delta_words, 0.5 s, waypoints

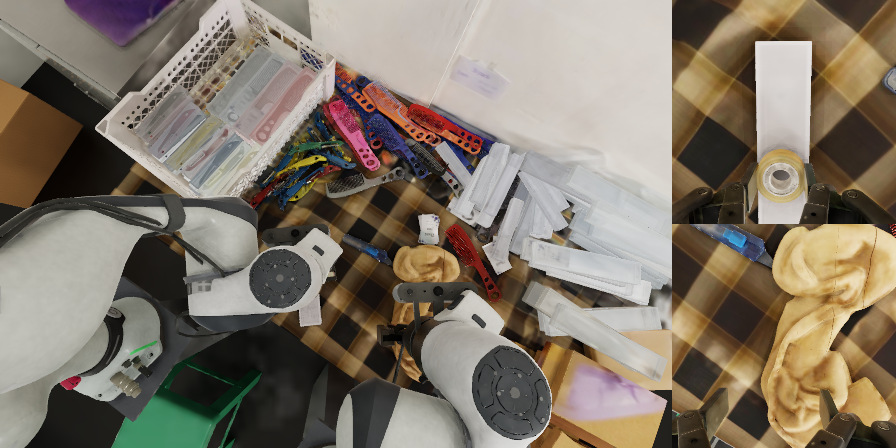R 145 638 -97, 0 100 0, 100 0 1, 77. L -69 717 2, 0 100 1, 99 0 11, 42. Camera 755, 0 99 17, 100 0 0

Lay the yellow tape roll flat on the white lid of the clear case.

R right 0 tipaway 0 open 1 L down 5 tipaway 0 open 38
